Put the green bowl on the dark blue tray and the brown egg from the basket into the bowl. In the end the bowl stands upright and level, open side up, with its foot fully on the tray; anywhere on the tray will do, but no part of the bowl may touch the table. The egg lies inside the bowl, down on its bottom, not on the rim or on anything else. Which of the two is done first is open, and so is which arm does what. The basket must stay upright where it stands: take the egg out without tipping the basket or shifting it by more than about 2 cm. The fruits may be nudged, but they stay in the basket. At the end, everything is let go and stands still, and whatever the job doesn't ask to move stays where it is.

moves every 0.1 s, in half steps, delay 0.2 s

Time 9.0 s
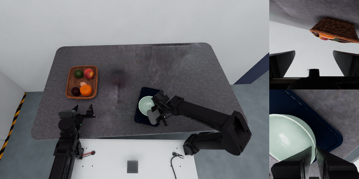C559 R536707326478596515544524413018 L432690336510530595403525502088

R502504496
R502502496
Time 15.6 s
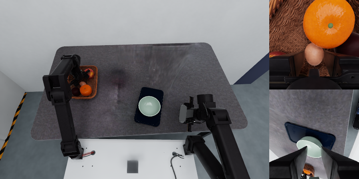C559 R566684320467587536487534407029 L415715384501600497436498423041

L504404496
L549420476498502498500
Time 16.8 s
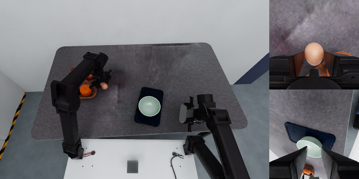C559 R566684320467587536487534407029 L463694366505600499434502425041

L627494452504496496500
L625494452504496496500
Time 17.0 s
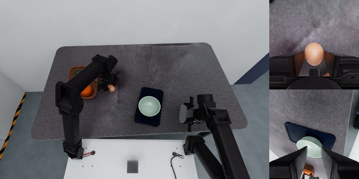C559 R566684320467587536487534407029 L475694361506600499434503425041

L622496454504496496500
L620498454504496498500
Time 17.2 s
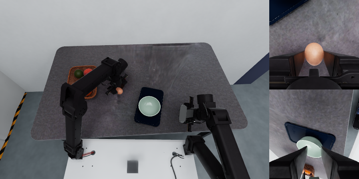C559 R566684320467587536487534407029 L484694357507600500434505425041

L622498454504496498500
L618502454
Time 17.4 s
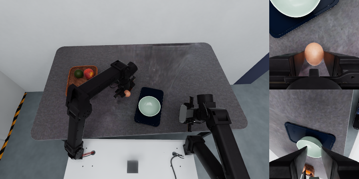C559 R566684320467587536487534407029 L497694353508600501435506424041

L617504452502496498500
L600516457
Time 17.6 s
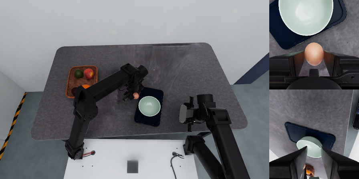C559 R566684320467587536487534407029 L513693348510599504435509425041

L588524462
L547536478500496500500
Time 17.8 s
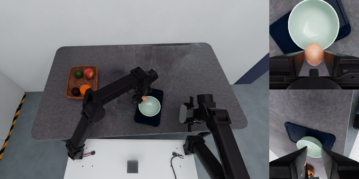C559 R566684320467587536487534407029 L521694345511599504435510425041

L516540491
L502524504
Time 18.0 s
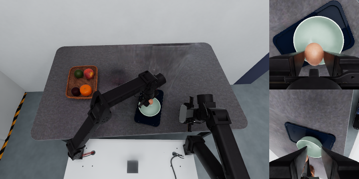C559 R566684320467587536487534407029 L530698340511599503435510424041

L504504506
hold
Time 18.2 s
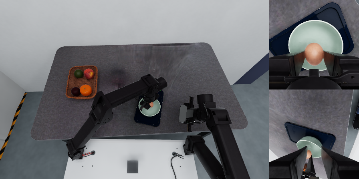C559 R566684320467587536487534407029 L529701340510599503436508424041

hold
L500496502
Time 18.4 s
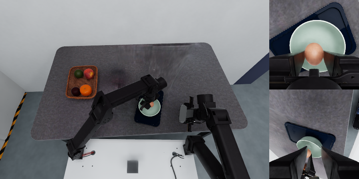C559 R566684320467587536487534407029 L530702340511599503436509423041

L500496502
L500496502
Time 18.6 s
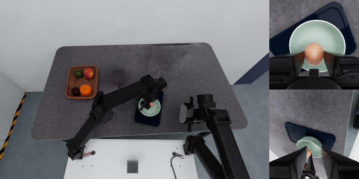C559 R566684320467587536487534407029 L530702340511599503436509423041

hold
L498520502
L498544500
L500554502
L504548502
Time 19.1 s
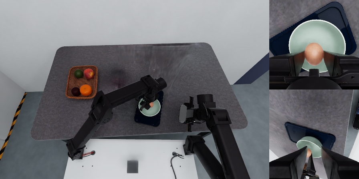C559 R566684320467587536487534407029 L529704340510599503436509423041

L504538504
L502536502
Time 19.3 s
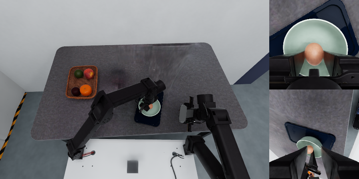C559 R566684320467587536487534407029 L529709340511599504437510423041

L502524502
L500514502
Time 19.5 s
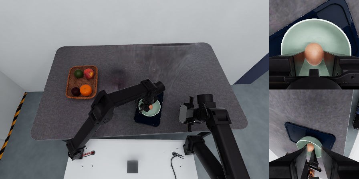C559 R566684320467587536487534407029 L529711340511599504437510423041

L500508500
L500506500
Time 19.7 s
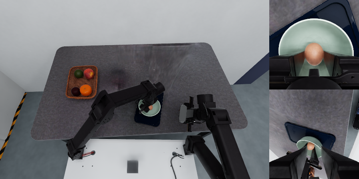C559 R566684320467587536487534407029 L529713340511599504437510423041

L500506500
L498506500
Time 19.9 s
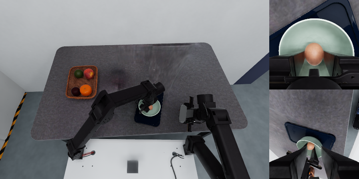C559 R566684320467587536487534407029 L529713340511599504437510423041

L498506500
L500504500
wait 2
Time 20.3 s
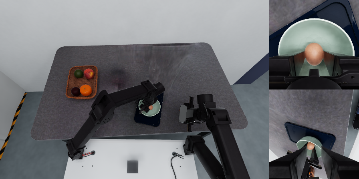C559 R566684320467587536487534407029 L529713340511599504437510423041

hold
L500500500502500500514
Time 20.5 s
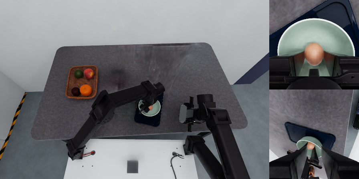C559 R566684320467587536487534407029 L529713340511599504437510423041

L500500500502500500513
L500500500500500500509
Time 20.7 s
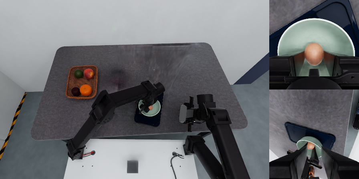C559 R566684320467587536487534407029 L529713340511599504437510423042

hold
hold
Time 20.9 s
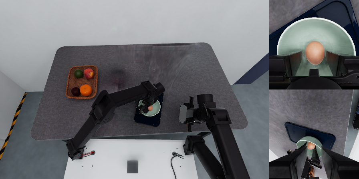C559 R566684320467587536487534407029 L529714341510599504437510423052

hold
L498474498
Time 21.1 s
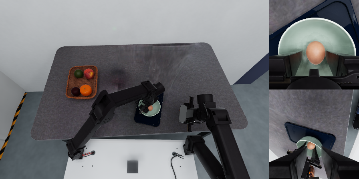C559 R566684320467587536487534407029 L529713341511599505437510423052

L496448496
L482418503506500502500
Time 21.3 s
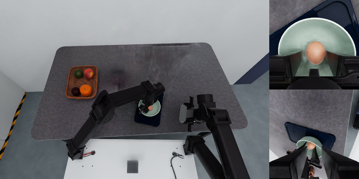C559 R566684320467587536487534407029 L529713341511599505437510423052

L468404508510500504500
L443408527518500509500
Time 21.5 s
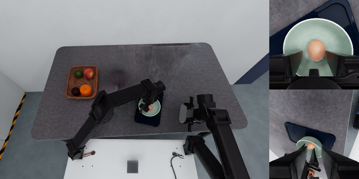C559 R566684320467587536487534407029 L529706341511599505437511423052

L422418540523498511500
L411440550525498511500
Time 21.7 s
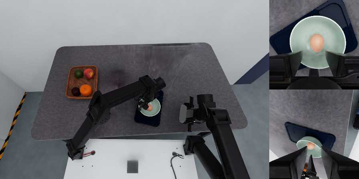C559 R566684320467587536487534407029 L526696343510599510436514424052

L415454550527500511500
L436470541522500509500
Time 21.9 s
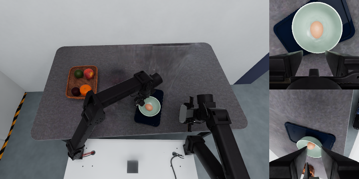C559 R566684320467587536487534407029 L519692346507598516437517425052

L456478534518500505500
L479488519510500502500
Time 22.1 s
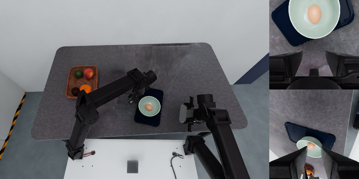C559 R566684320467587536487534407029 L511688350503597523436519426052

L494492510506500500500
L500496504
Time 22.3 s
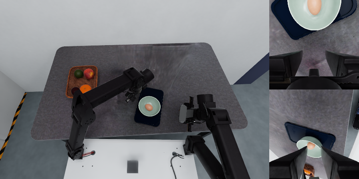C559 R566684320467587536487534407029 L507687352502596527436521426052

L500496504
L500494502
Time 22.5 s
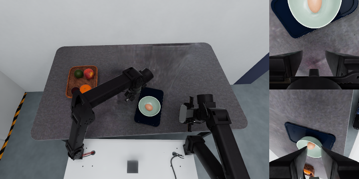C559 R566684320467587536487534407029 L507687353501596527436522427052

L500494502
L500496502
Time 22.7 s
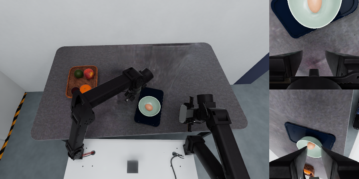C559 R566684320467587536487534407029 L507687353502596528436522427052

hold
hold
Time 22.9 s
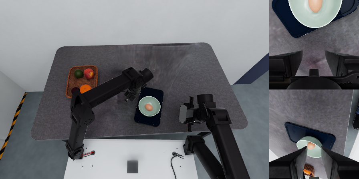C559 R566684320467587536487534407029 L507686353502596528436523427052

hold
hold
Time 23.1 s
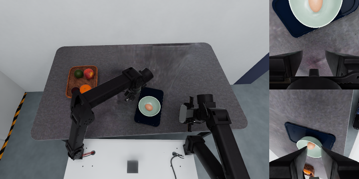C559 R566684320467587536487534407029 L507686353502596528436523427052

hold
hold
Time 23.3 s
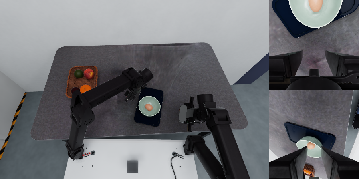C559 R566684320467587536487534407029 L507686353502596529436523427052

hold
hold
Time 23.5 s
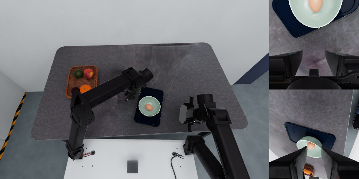C559 R566684320467587536487534407029 L507686353502596529436523427052

hold
hold
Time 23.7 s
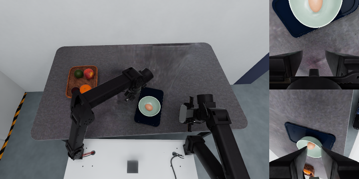C559 R566684320467587536487534407029 L507686353502596529436523427052

hold
hold
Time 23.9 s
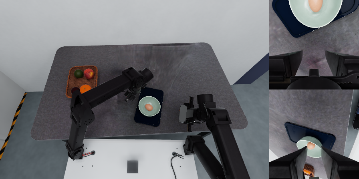C559 R566684320467587536487534407029 L507686353502596529436523427052

hold
hold
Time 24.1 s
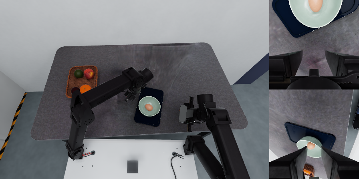C559 R566684320467587536487534407029 L507686353502596529436523427052

done
